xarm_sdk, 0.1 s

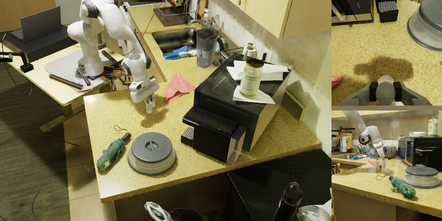R 628 -62 115, 34 1 -94, 2 -100 -1, 24. Camera 1673 -1083 1240, -51 58 -64, 75 67 0
arm.set_servo_cartesian([627.7, -62.3, 115.4, -179.5, -20.1, 0.8])
arm.set_gripper_position(261)

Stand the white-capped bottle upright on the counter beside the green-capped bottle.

arm.set_servo_cartesian([583.3, -51.8, 122.1, -179.7, -20.0, 4.2])
arm.set_gripper_position(239)
